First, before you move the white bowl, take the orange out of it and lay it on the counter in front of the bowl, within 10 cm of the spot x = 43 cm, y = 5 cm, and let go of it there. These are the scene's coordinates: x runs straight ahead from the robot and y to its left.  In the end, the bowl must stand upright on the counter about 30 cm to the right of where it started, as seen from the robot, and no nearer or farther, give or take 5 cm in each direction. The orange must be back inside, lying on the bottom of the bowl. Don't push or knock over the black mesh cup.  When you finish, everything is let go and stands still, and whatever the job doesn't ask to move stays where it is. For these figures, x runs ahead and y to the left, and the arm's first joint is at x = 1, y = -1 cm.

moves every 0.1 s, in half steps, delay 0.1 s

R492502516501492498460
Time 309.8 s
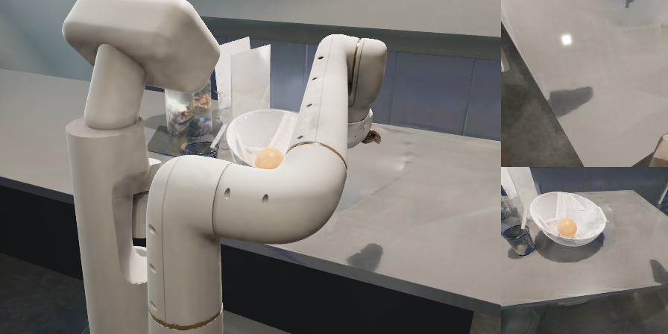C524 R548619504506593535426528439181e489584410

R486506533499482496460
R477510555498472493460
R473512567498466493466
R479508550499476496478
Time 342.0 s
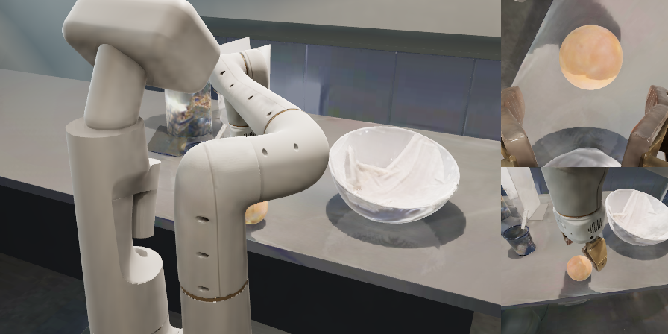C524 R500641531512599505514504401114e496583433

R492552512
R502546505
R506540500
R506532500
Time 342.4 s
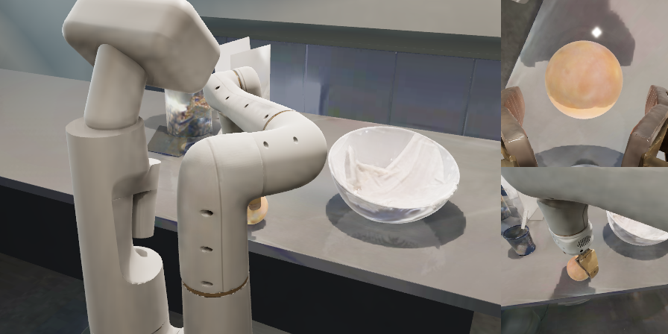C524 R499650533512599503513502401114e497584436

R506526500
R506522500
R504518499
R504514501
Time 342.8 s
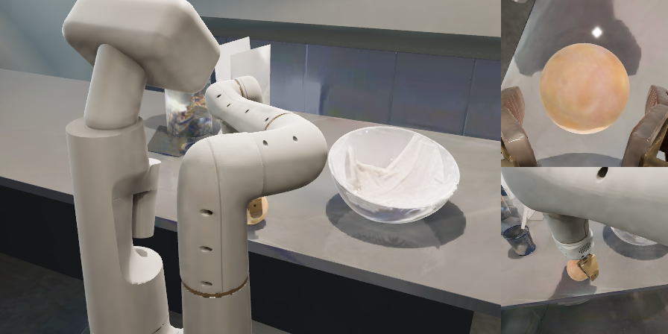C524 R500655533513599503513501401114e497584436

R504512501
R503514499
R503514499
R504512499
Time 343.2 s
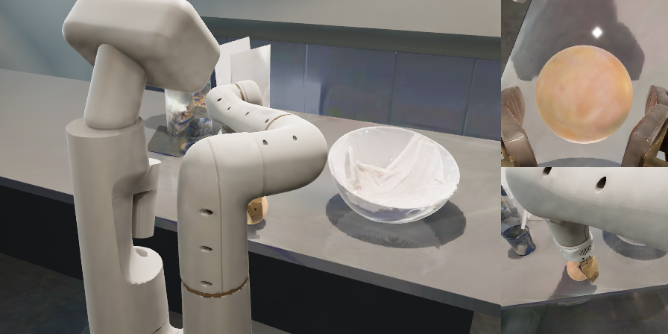C524 R500657533513599503513501401114e497584437

R504508501500500500460
R502504501500500500460
R502502501500500500460
R503502499500500500460
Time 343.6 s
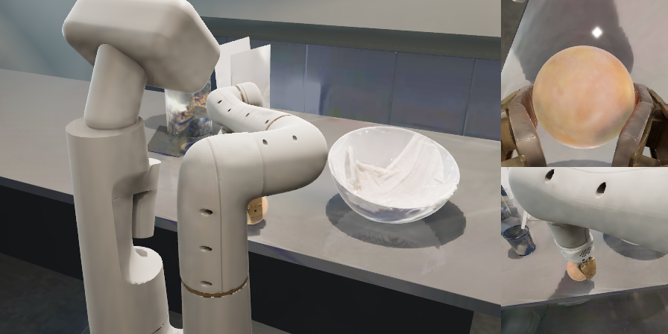C524 R500657533513599503513502401081e497584437

R503502499500500500460
R500502500500500500460
R500502500500500500460
hold
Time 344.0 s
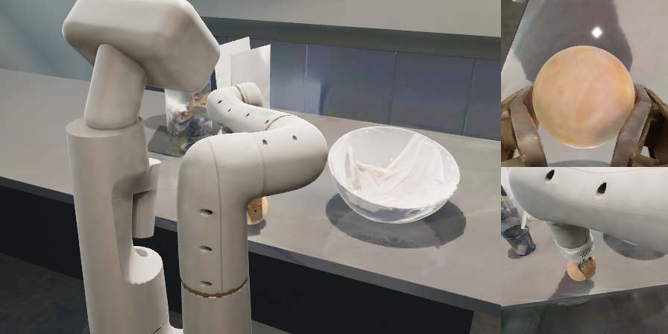C524 R500657533512599503513502401079e497584436

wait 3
R502474501503500497490
R504446501508500496490
R502410505514498496490
R502390505518498496490
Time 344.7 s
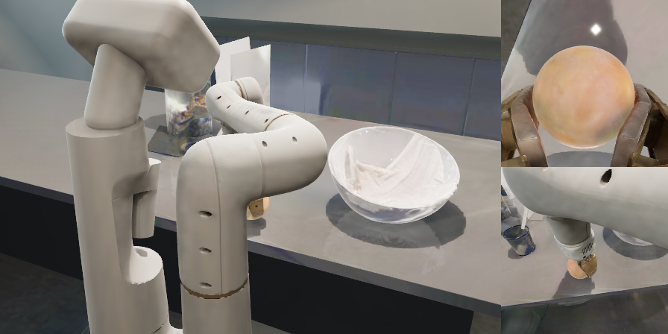C524 R502649533515599507513505401079e496584434

R502382505521498495490
R502380505521498495490
R523390506518498496490
R546400507516498495490
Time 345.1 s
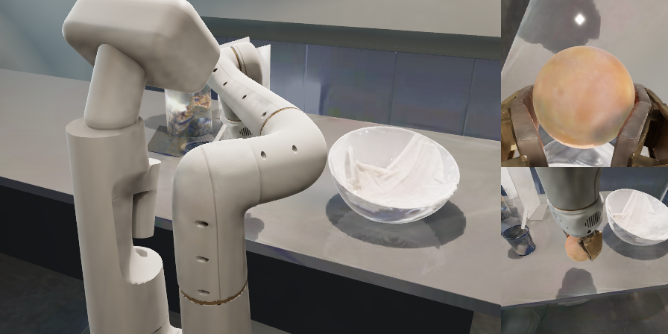C524 R504628534518596519515517403079e496583430

R563438507510500497490
R567470508
R571488508
R571490508
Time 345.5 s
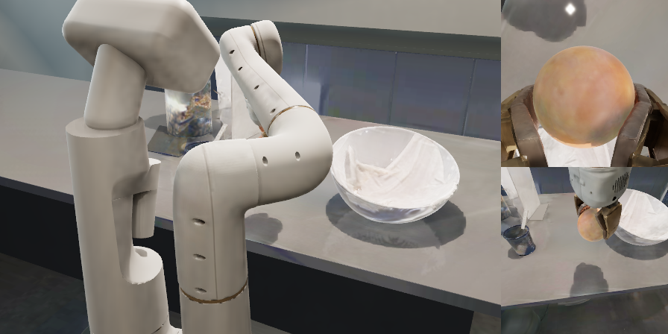C524 R518620536520595523516520403079e497584430

R571494508
R573496508
R573496508
R573494508
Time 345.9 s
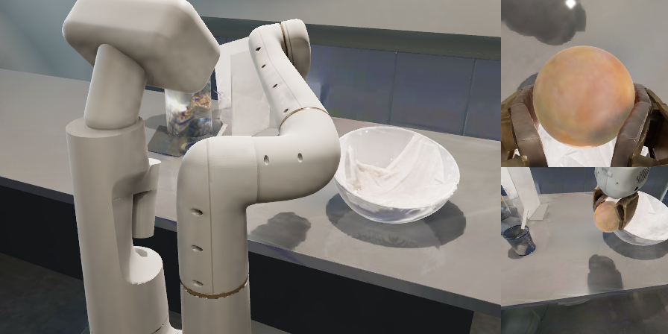C524 R532619537520595523516520403079e498584434

R573496508
R571496508
R571496508
R573496510
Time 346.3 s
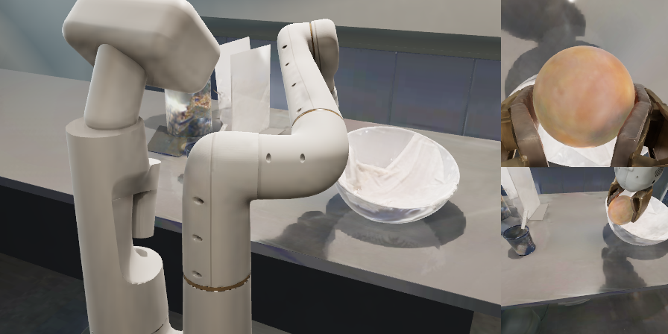C524 R547619538520595523516520403079e501585439

R573498510
R573498510
R573498508
R571504508
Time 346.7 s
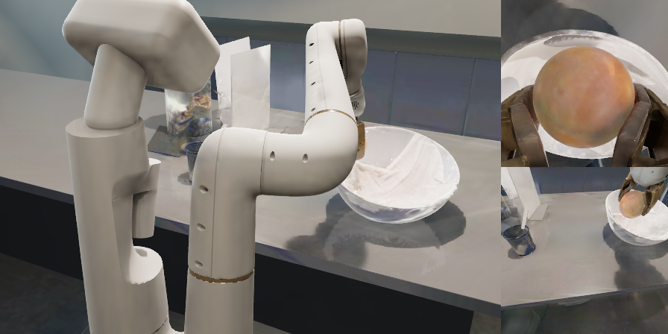C524 R562619540520595523516520403079e504587446

R571512508e509510548
R571514508e510512552
R557526513497500501490
R547544516495500502490
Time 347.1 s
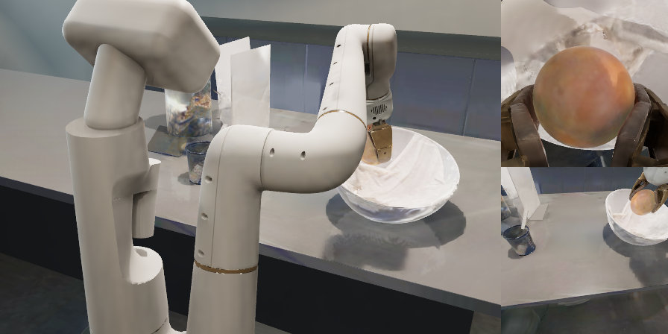C524 R576622541519596522516519403079e507589455

R550550509494502504490
R542554506494502504490
R537562504493502502490
R527558503495500502490e504510527
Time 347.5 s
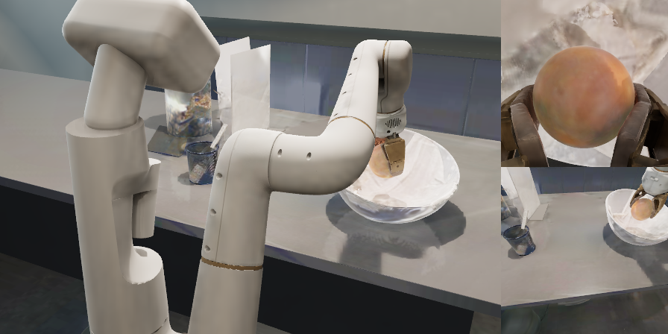C524 R584634542517597517514515402079e510593462

R516534501e497504522
R507524504497500501490
R503526510
R504528506
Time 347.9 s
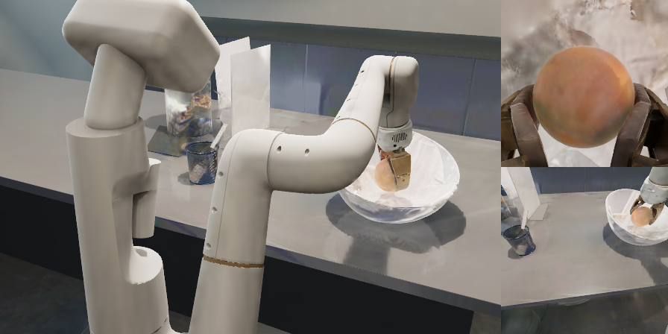C524 R587642542516598515514513402079e511594464

R503516503499500502490
R502510501
R501510503
R502508501
